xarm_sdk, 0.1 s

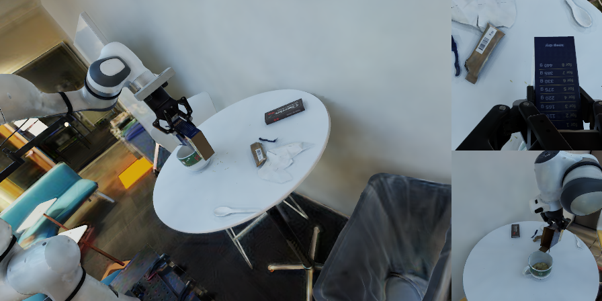R 542 -28 202, -5 -41 -91, -98 18 -3, 43. Camera 243 -757 516, 39 77 -50, 60 -63 -49
arm.set_servo_cartesian([541.9, -28.3, 201.8, -178.4, -24.4, -100.8])
arm.set_gripper_position(441)

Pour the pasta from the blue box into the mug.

arm.set_servo_cartesian([537.3, -39.9, 177.8, -177.8, -8.7, -100.5])
arm.set_gripper_position(36)
